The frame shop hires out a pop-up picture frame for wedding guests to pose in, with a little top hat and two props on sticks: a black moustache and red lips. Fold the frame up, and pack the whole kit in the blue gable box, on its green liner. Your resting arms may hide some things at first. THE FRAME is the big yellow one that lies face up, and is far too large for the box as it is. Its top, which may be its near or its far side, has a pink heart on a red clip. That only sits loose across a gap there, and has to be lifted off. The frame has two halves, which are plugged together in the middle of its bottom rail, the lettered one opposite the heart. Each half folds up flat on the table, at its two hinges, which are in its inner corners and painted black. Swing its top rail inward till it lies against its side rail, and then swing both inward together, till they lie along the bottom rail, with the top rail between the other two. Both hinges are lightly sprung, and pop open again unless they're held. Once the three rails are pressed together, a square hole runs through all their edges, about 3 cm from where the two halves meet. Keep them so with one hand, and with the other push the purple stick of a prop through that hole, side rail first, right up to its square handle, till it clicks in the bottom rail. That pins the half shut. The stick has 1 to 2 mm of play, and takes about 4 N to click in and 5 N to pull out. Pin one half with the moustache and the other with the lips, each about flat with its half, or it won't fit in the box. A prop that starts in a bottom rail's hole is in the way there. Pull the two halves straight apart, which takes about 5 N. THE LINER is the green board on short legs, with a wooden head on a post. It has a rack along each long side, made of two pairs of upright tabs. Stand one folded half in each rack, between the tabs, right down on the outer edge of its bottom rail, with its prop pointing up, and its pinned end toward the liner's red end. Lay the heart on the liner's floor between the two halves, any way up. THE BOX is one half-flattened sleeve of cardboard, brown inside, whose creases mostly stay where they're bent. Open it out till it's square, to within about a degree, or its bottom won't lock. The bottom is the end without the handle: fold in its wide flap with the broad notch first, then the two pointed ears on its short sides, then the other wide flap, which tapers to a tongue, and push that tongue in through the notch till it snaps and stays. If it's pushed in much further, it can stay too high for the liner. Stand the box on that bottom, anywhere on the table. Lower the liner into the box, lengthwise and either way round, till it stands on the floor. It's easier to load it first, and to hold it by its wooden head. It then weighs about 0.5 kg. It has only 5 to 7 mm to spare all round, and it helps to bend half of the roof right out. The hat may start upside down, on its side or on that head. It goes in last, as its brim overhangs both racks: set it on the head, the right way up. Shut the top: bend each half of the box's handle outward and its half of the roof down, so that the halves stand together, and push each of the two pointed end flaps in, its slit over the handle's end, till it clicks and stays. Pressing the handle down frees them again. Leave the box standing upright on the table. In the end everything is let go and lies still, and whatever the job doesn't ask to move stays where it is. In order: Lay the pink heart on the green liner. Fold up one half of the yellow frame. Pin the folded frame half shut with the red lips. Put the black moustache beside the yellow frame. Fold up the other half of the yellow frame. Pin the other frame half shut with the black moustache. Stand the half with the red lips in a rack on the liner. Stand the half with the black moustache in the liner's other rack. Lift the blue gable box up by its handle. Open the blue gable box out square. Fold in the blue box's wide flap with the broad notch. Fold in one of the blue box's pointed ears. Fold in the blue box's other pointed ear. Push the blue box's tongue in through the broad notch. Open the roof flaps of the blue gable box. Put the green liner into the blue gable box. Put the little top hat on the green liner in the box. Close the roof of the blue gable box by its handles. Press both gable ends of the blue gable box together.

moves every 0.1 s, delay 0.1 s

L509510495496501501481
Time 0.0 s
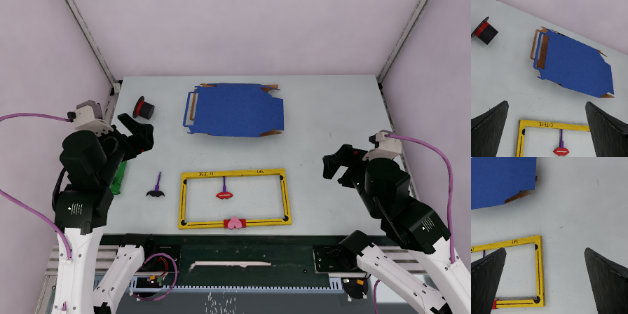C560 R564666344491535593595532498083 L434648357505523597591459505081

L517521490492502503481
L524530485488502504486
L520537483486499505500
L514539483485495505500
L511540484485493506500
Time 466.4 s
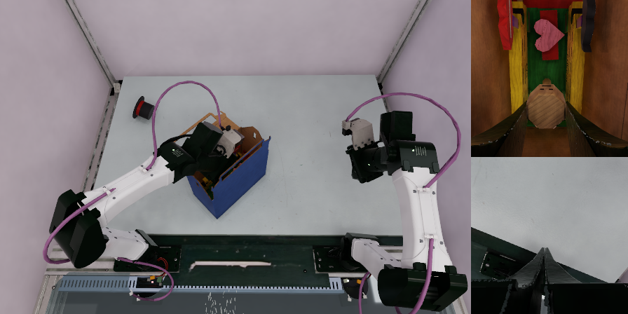C560 R578686342479588542591501542000 L487701354548578540569495427049

L495515494495500505500
L493515492494500506500
L493511492495500505500
L493508492496500504500
L493507493496500504500
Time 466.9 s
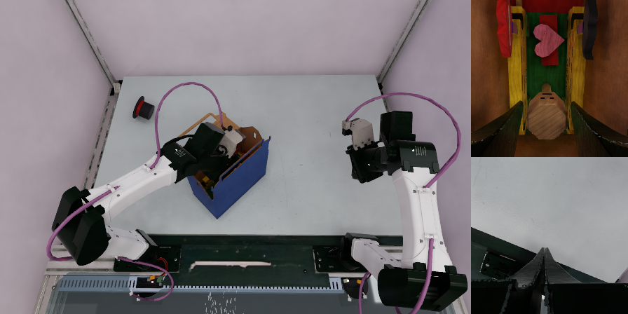C560 R578686342479588542591501542000 L488703354547579539569495428051

L493507493496500504500
L493491493496500504500
L493475492496500504500
L493460492496500504500
L494449494497500503500
L491450491496500504500
L488455488495500505500
L487458486493500507500
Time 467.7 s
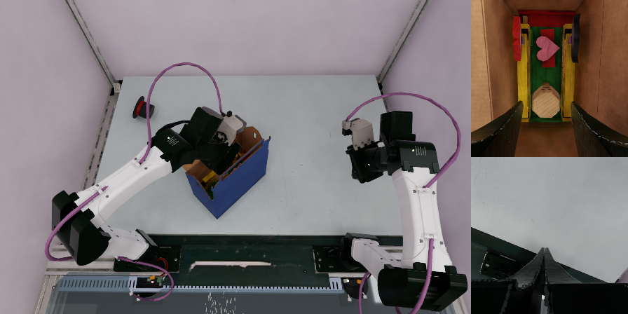C560 R578686342479588542591501542000 L489684356549577541569495427051

L487460486493500507500
L478461494494499508478
L468463501495498508478
L457482509496496509484
L451500515497495509500
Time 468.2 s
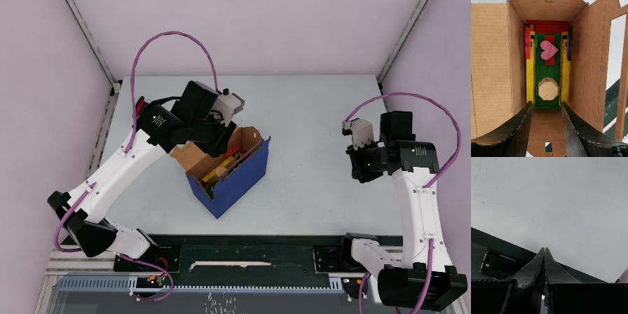C560 R578686342479588542591501542000 L485665359547576544571496430030

L450517515497496510500
L464516507497499508500
L466516508499500507500
L467513512501500506500
L461515519503498506500
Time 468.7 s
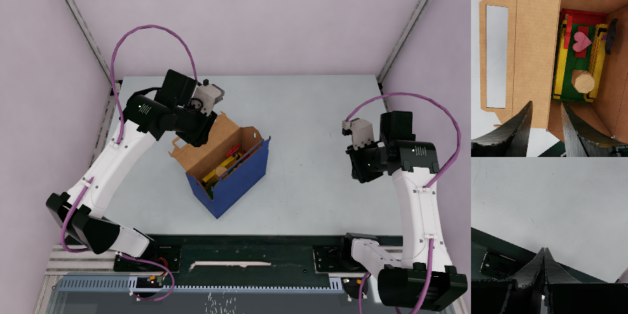C560 R578686342479588542591501542000 L472671367539580545576500435030

L469508514503499504500
L471506515504499504500
L471506516505500503500
L464510521505498504500
L470508515503499504500
